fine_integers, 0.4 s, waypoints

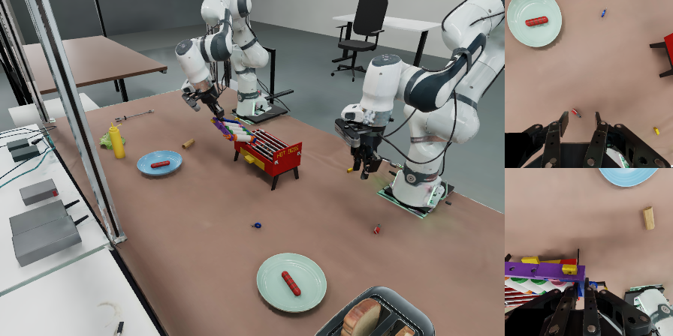R 428 -169 226, -41 -2 -91, -11 -99 7, 8. L 328 469 239, 0 -1 -100, -42 -91 0, 45. Camera 1126 908 806, -53 -65 -55, -78 63 0
42824,-16867,22591,30220,-1890,-6407,846,32768,46908,23870,30642,-6674,71,4527

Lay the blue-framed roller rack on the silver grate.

37989,-15162,26883,29929,-1444,-9682,4,32953,47010,24096,30679,-6696,48,4501
